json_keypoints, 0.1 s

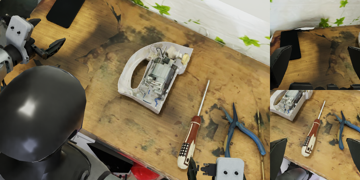R 171 -263 169, 71 40 -58, 42 -90 -11, 82. L 289 223 158, 93 -22 -30, -23 -97 2, 82. Camera -34 -184 962, 33 17 -93, 46 -89 0
{"right": {"points": [86.1, -311.2, 238.9, 150.1, -217.3, 174.9, 192.6, -309.1, 163.8]}, "left": {"points": [177.1, 249.5, 193.7, 276.9, 173.1, 159.3, 300.1, 272.2, 156.9]}}

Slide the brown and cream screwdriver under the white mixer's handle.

{"right": {"points": [87.2, -305.2, 232.4, 152.8, -216.0, 165.9, 191.3, -303.1, 155.8]}}
